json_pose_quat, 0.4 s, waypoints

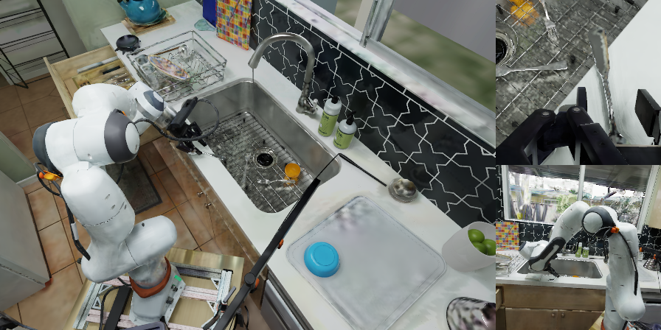R 490 -57 277, -13 -69 -72, -98 18 1, 46. Camera -243 -364 1238, 58 9 -81, 16 -99 0
{"arm": {"position": [0.490, -0.057, 0.277], "rotation": [0.292, 0.593, -0.711, 0.239], "gripper": 0.046}}

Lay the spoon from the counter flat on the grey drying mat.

{"arm": {"position": [0.490, -0.062, 0.255], "rotation": [0.281, 0.627, -0.679, 0.259], "gripper": 0.038}}
